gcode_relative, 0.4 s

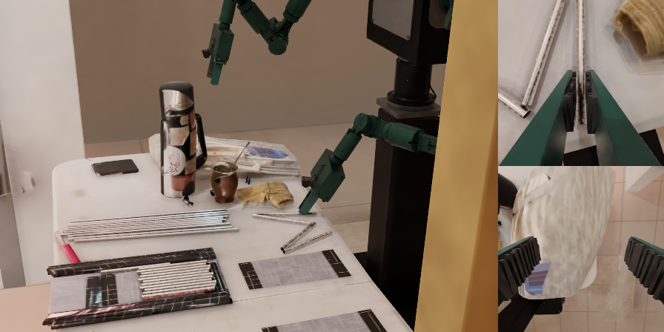R 441 -452 272, 24 2 -97, -5 -100 -3, 80. L 286 68 25, 48 -13 -87, -25 -97 1, 9. Camera 853 1692 915, -22 -89 -41, -97 24 0

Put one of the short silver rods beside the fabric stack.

T2 G91 G1 X2.7 Y1.5 Z27.6 A0.3 B-0.2 C0.1 S0.0
